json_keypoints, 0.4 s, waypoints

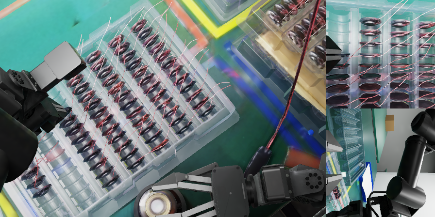R 223 7 177, 50 87 -3, 87 -50 0, 36. L 476 62 46, 0 -26 -96, -100 0 0, 3. Camera 187 32 884, 21 -15 -97, -60 -80 0
{"right": {"points": [162.8, -97.2, 180.4, 198.4, 20.8, 176.5, 247.0, -7.2, 176.7]}, "left": {"points": [475.6, 94.0, 162.1, 464.5, 62.2, 46.3, 487.4, 62.3, 46.4]}}

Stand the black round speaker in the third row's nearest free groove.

{"right": {"points": [162.8, -96.9, 180.6, 198.1, 21.2, 176.6, 247.4, -7.2, 176.9]}, "left": {"points": [476.4, 92.7, 161.0, 466.8, 60.7, 45.3, 486.8, 60.8, 45.4]}}
